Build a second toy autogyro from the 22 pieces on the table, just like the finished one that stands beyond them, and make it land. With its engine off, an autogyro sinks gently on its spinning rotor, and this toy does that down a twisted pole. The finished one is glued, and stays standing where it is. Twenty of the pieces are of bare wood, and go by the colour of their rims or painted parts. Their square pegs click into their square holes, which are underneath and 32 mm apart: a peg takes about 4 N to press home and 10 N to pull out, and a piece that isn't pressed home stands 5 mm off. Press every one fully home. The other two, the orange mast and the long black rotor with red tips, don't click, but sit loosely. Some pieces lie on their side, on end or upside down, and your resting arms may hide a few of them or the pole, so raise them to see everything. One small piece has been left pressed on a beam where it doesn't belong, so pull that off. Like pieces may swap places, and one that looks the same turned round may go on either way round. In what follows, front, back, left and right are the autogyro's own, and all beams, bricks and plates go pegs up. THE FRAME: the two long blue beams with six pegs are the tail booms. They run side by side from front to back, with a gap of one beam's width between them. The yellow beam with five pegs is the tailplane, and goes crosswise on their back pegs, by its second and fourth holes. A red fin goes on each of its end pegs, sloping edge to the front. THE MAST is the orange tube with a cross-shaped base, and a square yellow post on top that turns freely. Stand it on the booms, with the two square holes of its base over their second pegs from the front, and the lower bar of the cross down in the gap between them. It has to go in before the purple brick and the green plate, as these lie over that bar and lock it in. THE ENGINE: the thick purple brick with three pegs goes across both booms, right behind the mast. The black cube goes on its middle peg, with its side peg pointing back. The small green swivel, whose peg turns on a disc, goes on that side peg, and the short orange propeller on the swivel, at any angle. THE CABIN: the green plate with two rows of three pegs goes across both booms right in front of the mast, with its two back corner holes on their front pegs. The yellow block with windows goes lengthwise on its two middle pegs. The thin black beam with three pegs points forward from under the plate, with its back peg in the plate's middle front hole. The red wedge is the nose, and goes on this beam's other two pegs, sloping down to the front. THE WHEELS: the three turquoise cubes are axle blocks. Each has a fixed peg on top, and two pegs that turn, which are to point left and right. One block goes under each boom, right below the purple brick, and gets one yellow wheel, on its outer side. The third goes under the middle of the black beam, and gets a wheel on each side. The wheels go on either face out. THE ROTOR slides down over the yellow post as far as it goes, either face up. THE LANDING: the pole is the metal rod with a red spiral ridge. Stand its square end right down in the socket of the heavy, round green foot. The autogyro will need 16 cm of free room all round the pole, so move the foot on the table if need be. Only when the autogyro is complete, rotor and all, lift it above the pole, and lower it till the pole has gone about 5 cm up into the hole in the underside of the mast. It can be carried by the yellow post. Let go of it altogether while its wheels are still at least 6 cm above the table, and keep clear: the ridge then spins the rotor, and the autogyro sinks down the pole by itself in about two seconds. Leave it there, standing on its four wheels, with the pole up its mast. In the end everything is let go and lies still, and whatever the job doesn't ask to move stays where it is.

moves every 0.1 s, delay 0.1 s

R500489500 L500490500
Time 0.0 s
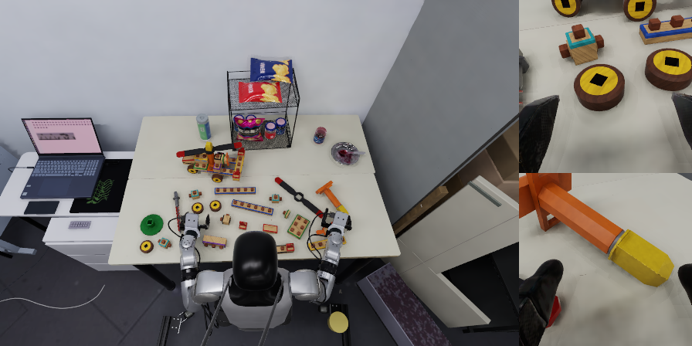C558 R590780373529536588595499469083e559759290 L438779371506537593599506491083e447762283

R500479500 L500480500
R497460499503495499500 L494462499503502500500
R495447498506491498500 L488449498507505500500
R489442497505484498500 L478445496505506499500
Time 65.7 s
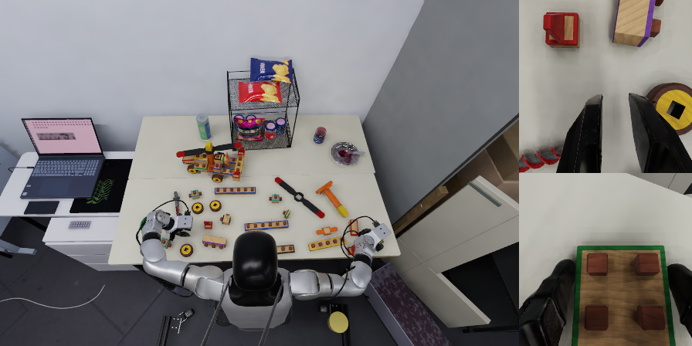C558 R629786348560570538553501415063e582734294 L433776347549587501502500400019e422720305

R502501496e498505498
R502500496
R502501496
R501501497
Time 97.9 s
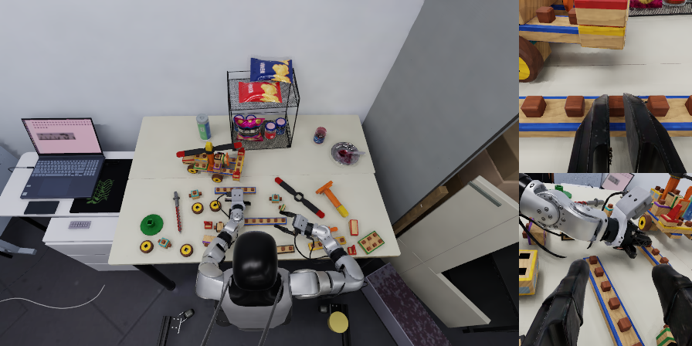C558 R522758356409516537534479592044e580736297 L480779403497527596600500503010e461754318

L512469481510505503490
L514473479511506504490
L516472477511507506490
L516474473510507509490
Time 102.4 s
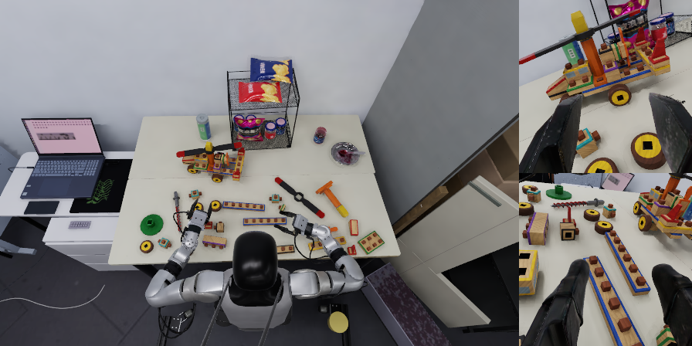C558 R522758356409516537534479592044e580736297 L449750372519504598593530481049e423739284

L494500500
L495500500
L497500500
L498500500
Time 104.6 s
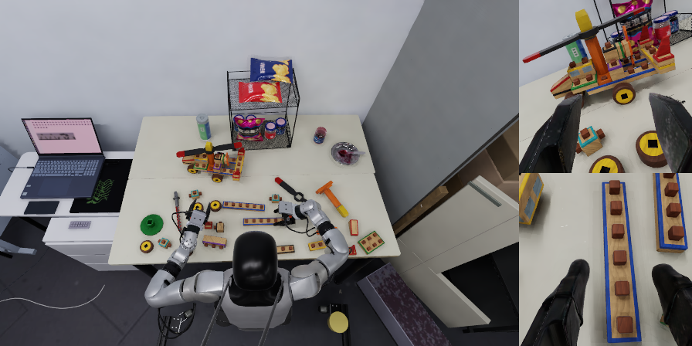C558 R520774363425566501499496600044e570733320 L448750372518504598593531482049e423738284

R503507504497497494500
R503504503498499496500
R502501502
R501499502
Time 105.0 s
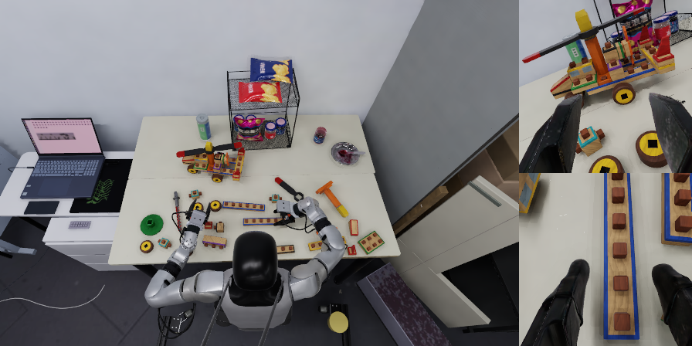C558 R521776364429570497496500600044e567733322 L448750372518504598593531482049e423738284

R500498502
R500498503
R500498502
hold
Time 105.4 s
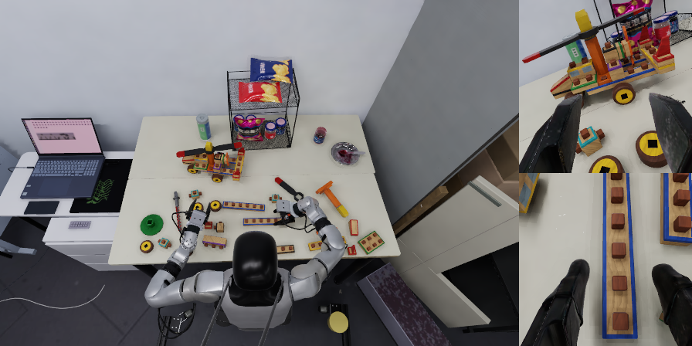C558 R521776365429570497496500600044e567733322 L448750372518504598593531482049e423738284

hold
hold
R497506500
R494513500
R491518500
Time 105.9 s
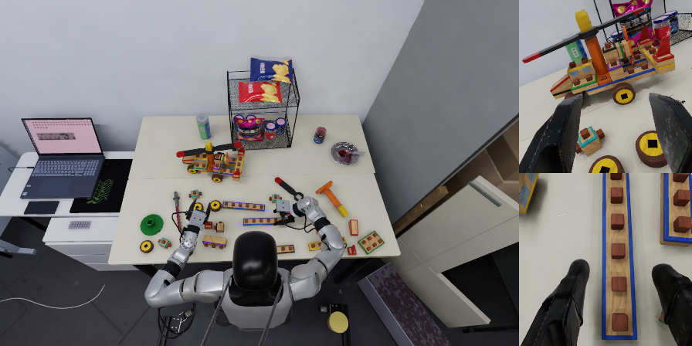C558 R520777365429571497495500600044e567733323 L448750372518504598593531482049e423738284

R492521500
R493520500
R494518500
R496513500
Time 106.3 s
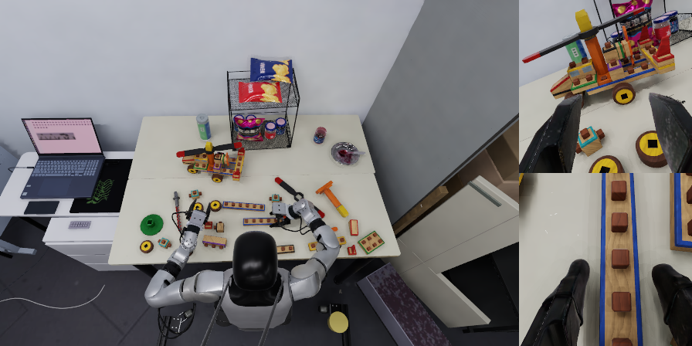C558 R517783365429570497495500600044e564736324 L448750372518504598593531482049e423738284

R497510499
R498507499
R499506498
R500504498500500501460
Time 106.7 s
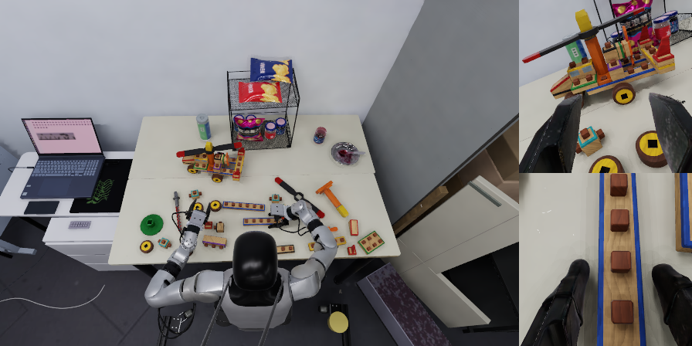C558 R516785365429571497495500600044e562738324 L448750372518504598593531482049e423738284

R500503498499500501460
R499502499499500500469
R500502499499500500470
R499502499500500500470
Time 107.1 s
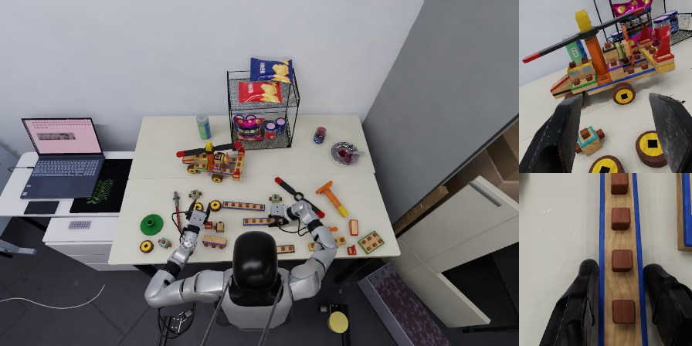C558 R516786365429570497495500600031e562738324 L448750372518504598593531482049e423738284

R499492499
R499482499
R499464491502495504490
R498449485505490508490
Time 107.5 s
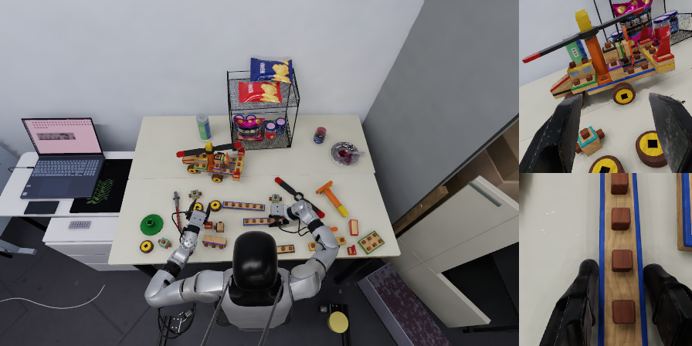C558 R516783364430571497495500600031e564736323 L448750372518504598593531482049e423738284

R497460473505491507490
R496480465503495504490
R495493468502498502490
R495501480501501501490
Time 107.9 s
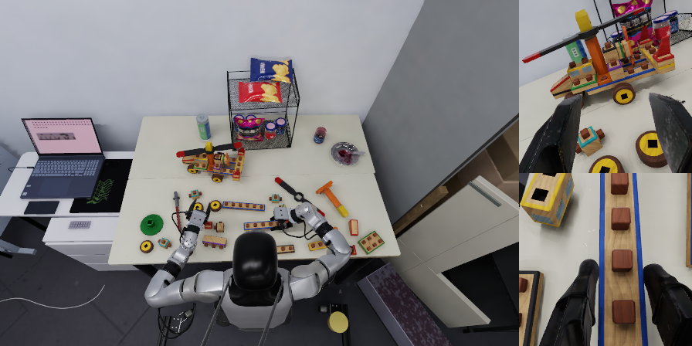C558 R517774355427568494488497599031e572732318 L448750372518504598593531482049e423738284

R496508490500503500490
R499512495499504499490
R500512496499503498490
R500511497499502498490
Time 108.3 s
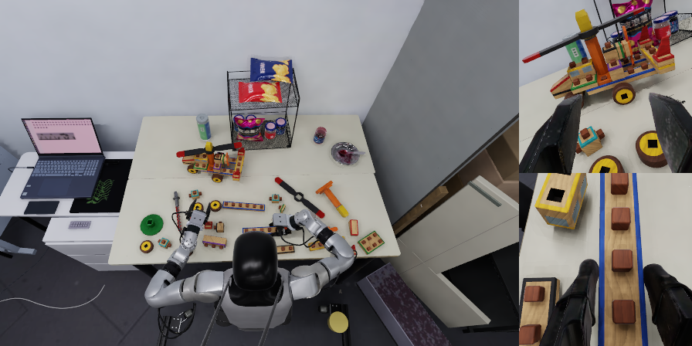C558 R516777350427568496492497600031e574733315 L448750372518504598593531482049e423738284

R500509497499502498490
R500508497
R501507497499502499490
R500507497
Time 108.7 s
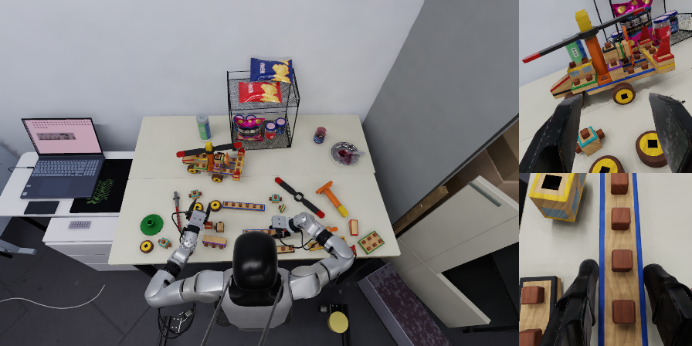C558 R516780349429570497495499600031e574734314 L448750372518504598593531482049e423738284

R500506498500501499490
R500503499
hold
hold
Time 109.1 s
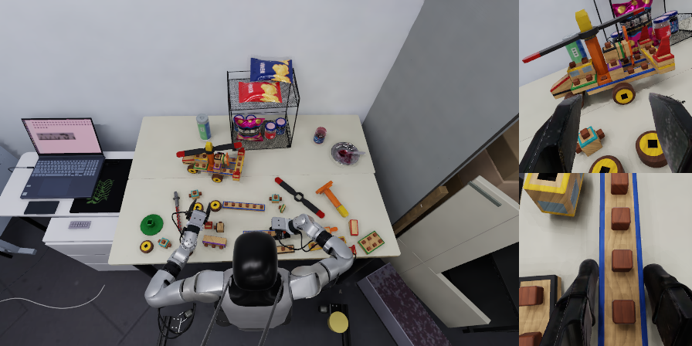C558 R516782349429571497496500600031e574735314 L448750372518504598593531482049e423738284

hold
R500502500
R500505500500500500490
R500507501
R501506501
